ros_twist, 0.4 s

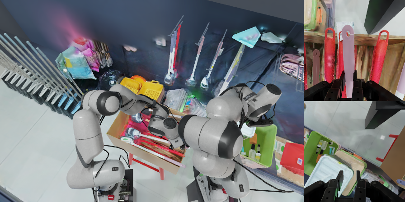R 278 -522 935, -4 -1 -100, 0 100 -1, 30. L 239 -112 722, -2 -16 -99, -91 42 -5, 19. Camera -154 39 1988, 51 0 -86, -5 -100 -2

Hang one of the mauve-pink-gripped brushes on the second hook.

right_twist: {linear: {x: 0.000, y: 0.000, z: 0.000}, angular: {x: 0.00, y: 0.00, z: 0.00}}
right_gripper: {position: 0.030}
left_twist: {linear: {x: 0.031, y: 0.005, z: 0.067}, angular: {x: -0.28, y: -0.26, z: 0.22}}
left_gripper: {position: 0.000}
